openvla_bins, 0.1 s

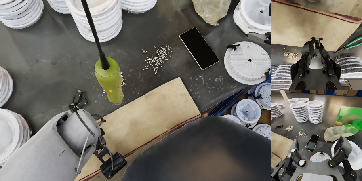R 347 -206 635, -75 -53 39, 63 -74 21, 121. L -135 166 707, 0 29 96, -76 62 -19, 13. Camera 791, 0 -28 -96

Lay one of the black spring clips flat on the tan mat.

128 128 128 128 128 128 255 133 134 127 128 123 115 0
